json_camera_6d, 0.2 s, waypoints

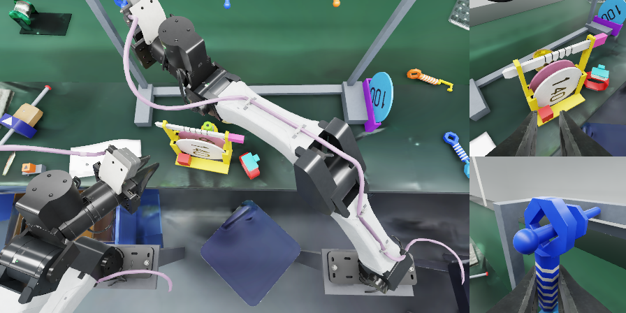R -207 -280 544, -70 -68 22, 71 -67 19, 16. L -177 16 551, 58 -54 61, 77 60 -20, 20. Camera 715, -2 -30 -95
{"right": {"position": [-0.207, -0.280, 0.544], "rotation": [-0.018, -0.292, -0.956, 0.714, -0.673, 0.192], "gripper": 0.016}, "left": {"position": [-0.177, 0.016, 0.551], "rotation": [0.262, -0.585, -0.768, 0.772, 0.604, -0.197], "gripper": 0.020}}

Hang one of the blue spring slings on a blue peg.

{"right": {"position": [-0.205, -0.281, 0.546], "rotation": [-0.023, -0.297, -0.955, 0.718, -0.670, 0.191], "gripper": 0.000}, "left": {"position": [-0.177, 0.016, 0.551], "rotation": [0.263, -0.586, -0.767, 0.772, 0.605, -0.197], "gripper": 0.020}}
